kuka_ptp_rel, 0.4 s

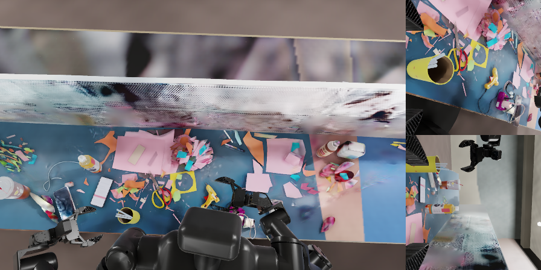R joints 7 -37 39 -88 -29 -37 51, 247 -3 260, 12 99 9, 99 -12 -1, 105. L joints 64 29 50 -94 21 -31 -85, 73 456 258, 35 -67 -66, -89 -46 0, 105. Camera 73 27 1489, 34 2 -94, 9 -100 1

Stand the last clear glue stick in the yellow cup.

END
